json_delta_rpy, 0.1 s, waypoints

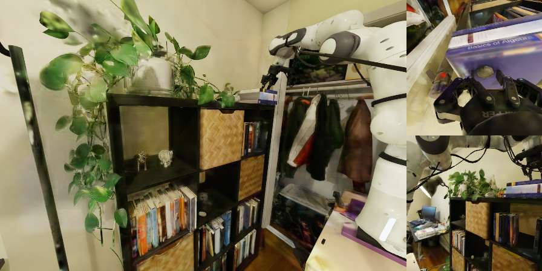R 651 -377 118, 43 -10 -90, 23 97 0, 56. Camera 66 683 -46, 77 -61 -19, -61 -79 2

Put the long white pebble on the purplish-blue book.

{"arm": {"position": {"x": -22.0, "y": 8.9, "z": 26.4}, "rotation": {"roll": -0.2, "pitch": 0.3, "yaw": 0.2}, "grip": 0.63}}
